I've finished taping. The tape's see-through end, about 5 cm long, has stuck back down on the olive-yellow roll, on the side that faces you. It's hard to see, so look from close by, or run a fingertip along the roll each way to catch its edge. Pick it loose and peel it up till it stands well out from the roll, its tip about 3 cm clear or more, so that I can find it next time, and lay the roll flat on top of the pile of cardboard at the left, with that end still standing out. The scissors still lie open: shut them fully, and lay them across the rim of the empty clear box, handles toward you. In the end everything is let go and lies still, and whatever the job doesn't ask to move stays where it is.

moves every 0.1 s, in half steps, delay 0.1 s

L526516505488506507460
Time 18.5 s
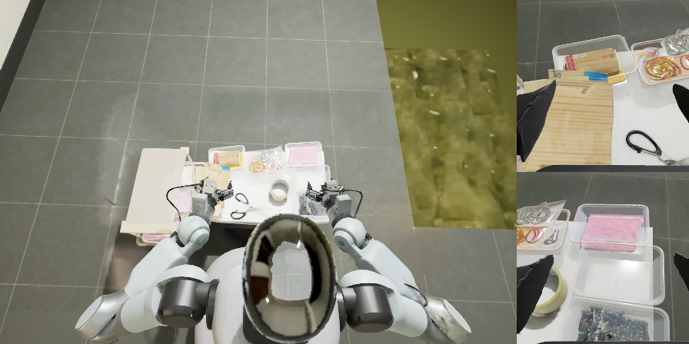C569 R567771339488558580599502514092e637730212 L469769342516560579599494484093e395734217

L552530508478514511460
L545518512484512507460e494516588
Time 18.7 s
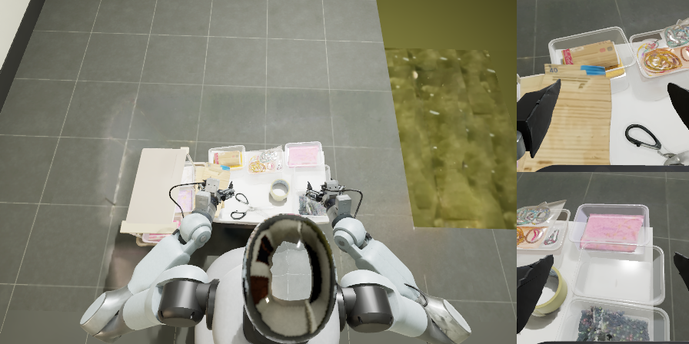C569 R567771339488558580599502514092e637730212 L474773342517567573598496480067e396736223

L541522512484512511463e468476624
L551532512479514515475
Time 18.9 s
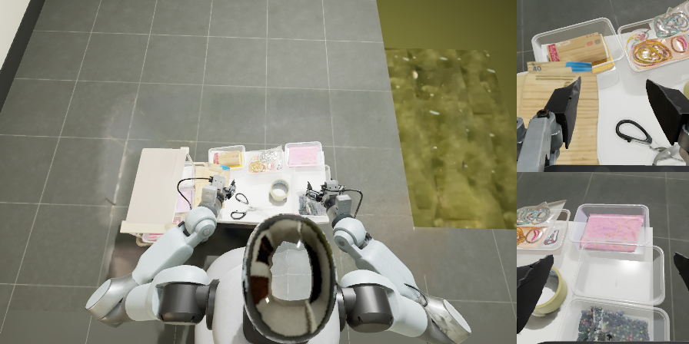C569 R567771339488558580599502514092e637730212 L478775343518571568597497477044e395736235

L539522512484512511485
L539522512484512511495e495466618
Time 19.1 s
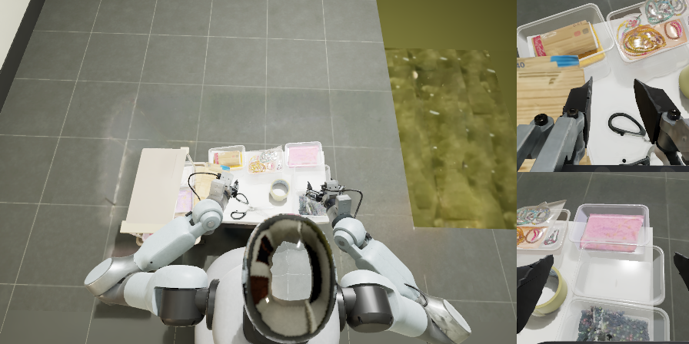C569 R567771339488558580599502514092e637730212 L483777344518576562596499472030e393733248

L548534510477514515500e507454646
L535520514485510513500
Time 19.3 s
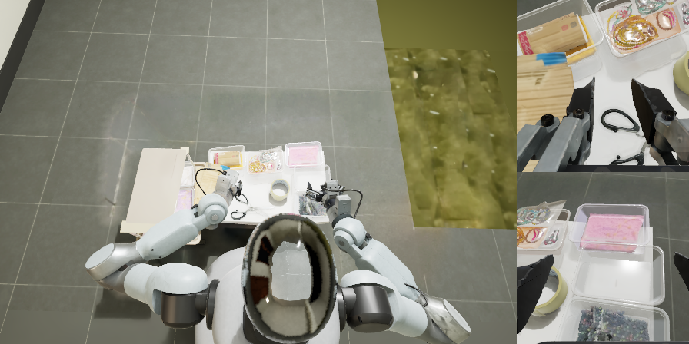C569 R567771339488558580599502514092e637730212 L488781344518582554595501468030e394730260

L537522516486510511500
L552534510477514513500e534450623
